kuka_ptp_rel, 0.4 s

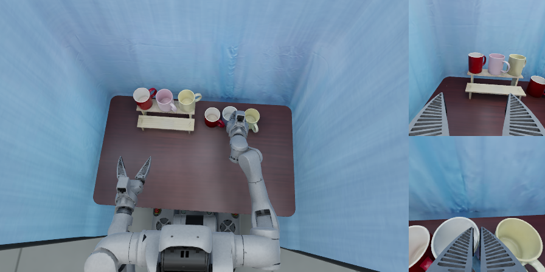R joints -48 -15 -10 -118 48 -61 -45, 616 -206 100, 76 -7 -65, -9 -100 0, 12. L joints 126 -18 -6 -162 4 17 -19, 336 260 223, 93 1 -38, 2 -100 3, 119. Camera 67 -41 1412, 31 0 -95, 2 -100 1

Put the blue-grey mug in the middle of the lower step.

R: PTP_REL {A1 1.77, A2 1.04, A3 2.31, A4 -2.00, A5 2.58, A6 -4.61, A7 -2.17}
R: GRIP(0.0)
